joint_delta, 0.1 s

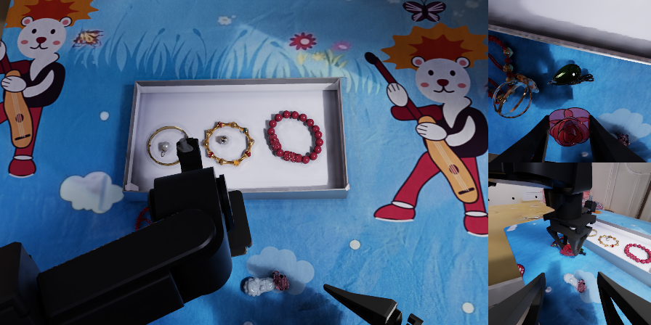R joints -3 31 22 -98 -29 32 7, 386 -101 107, 57 81 -14, 82 -57 1, 55. L joints 54 -7 -75 72 67 75 -74, 476 27 37, 3 0 -100, 25 -97 1, 41. Camera 292 -60 681, 42 7 -90, 6 -100 -5

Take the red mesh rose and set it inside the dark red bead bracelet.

R500500500500500500500501 L523457496555509430483496
